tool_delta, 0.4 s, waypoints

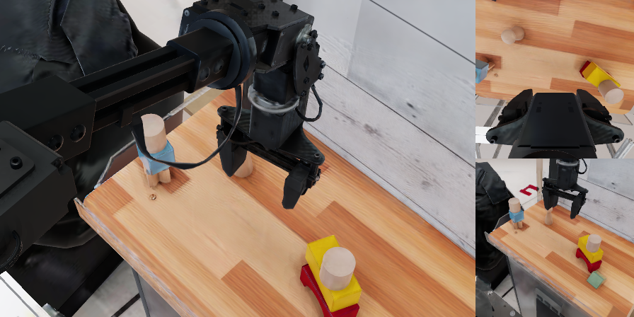R 23 495 321, -5 99 -12, 83 -3 -56, 56. Camera 617, 0 82 57, 100 0 0

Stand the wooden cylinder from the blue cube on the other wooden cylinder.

R504366500499514442500
